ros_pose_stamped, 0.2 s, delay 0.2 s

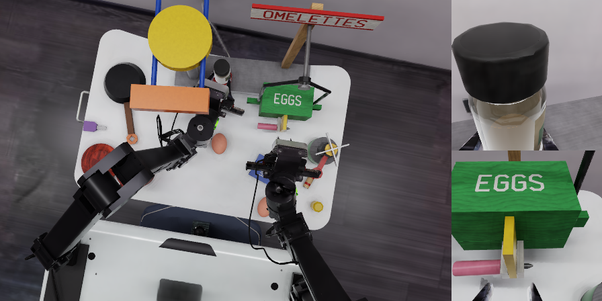R 345 -194 124, 86 3 -51, 3 -100 0, 25. L 496 -13 73, 97 -17 -18, -18 -98 0, 38. Camera 262 -67 999, 5 1 -100, 16 -99 0
right_pose: {position: {x: 0.3451, y: -0.1935, z: 0.1243}, orientation: {x: -0.868, y: -0.015, z: -0.496, w: 0.006}}
right_gripper: {position: 0.0252}
left_pose: {position: {x: 0.4957, y: -0.0134, z: 0.0728}, orientation: {x: 0.765, y: -0.068, z: 0.638, w: 0.055}}
left_gripper: {position: 0.0382}

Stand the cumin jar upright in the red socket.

right_pose: {position: {x: 0.3452, y: -0.1934, z: 0.1245}, orientation: {x: -0.868, y: -0.015, z: -0.497, w: 0.006}}
right_gripper: {position: 0.0244}
left_pose: {position: {x: 0.4958, y: -0.0134, z: 0.0654}, orientation: {x: 0.768, y: -0.068, z: 0.635, w: 0.057}}
left_gripper: {position: 0.0000}
